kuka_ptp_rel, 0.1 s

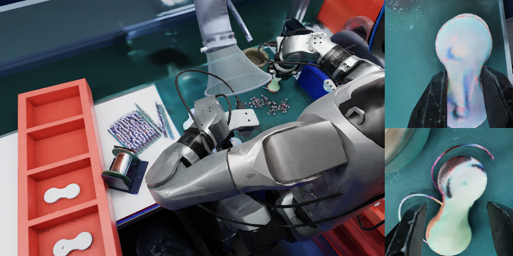R joints -40 -17 8 25 88 47 -73, 332 -163 23, 28 -17 -95, -51 -86 1, 43. L joints -30 60 -50 -32 9 43 -68, 180 104 41, -8 -31 -95, -98 22 1, 21. Camera -83 324 642, 49 -23 -84, -43 -91 0

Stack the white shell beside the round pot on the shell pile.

R: PTP_REL {A1 0.07, A2 0.25, A3 0.30, A4 0.42, A5 -0.52, A6 -0.40, A7 0.57}
R: GRIP(43.9)
L: PTP_REL {A1 0.12, A2 -0.07, A3 0.05, A4 0.11, A5 0.14, A6 -0.10, A7 -0.04}
L: GRIP(0.0)
